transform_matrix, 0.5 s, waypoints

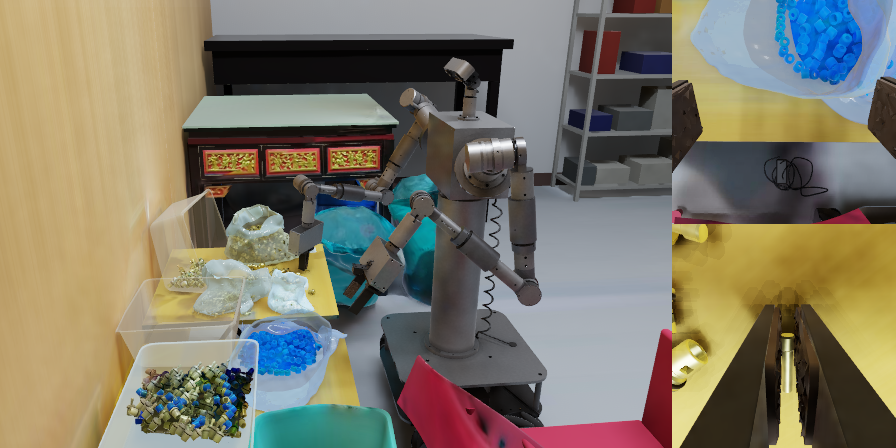R 466 -192 21, 11 -9 -99, -62 -78 0, 5. L 372 454 210, 58 3 -81, 3 -100 -1, 78. Camera 552 1775 902, -10 -93 -34, -99 10 0
right matrix: 0.778 -0.620 0.107 0.466 -0.613 -0.785 -0.088 -0.192 0.139 0.002 -0.990 0.021; gripper: 0.005
left matrix: 0.813 0.032 0.581 0.372 0.021 -0.999 0.027 0.454 0.582 -0.010 -0.813 0.210; gripper: 0.078

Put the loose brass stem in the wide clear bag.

right matrix: 0.890 -0.325 0.318 0.584 -0.336 -0.942 -0.023 -0.099 0.307 -0.087 -0.948 0.126; gripper: 0.000
left matrix: 0.812 0.033 0.582 0.372 0.022 -0.999 0.027 0.454 0.583 -0.009 -0.813 0.210
